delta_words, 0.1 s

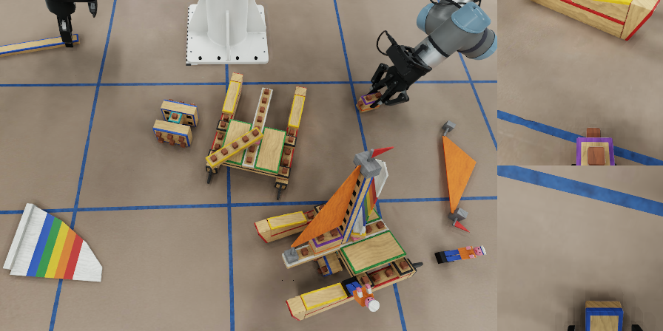R -544 799 796, -25 96 -7, 27 0 -96, 54. L 409 783 575, -47 86 -17, -32 1 95, 32. Camera 816, 4 91 41, 100 -5 0

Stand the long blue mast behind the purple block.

R right 0 tipaway 0 close 41 L left 7 up 25 away 1 tipnear 1 close 32
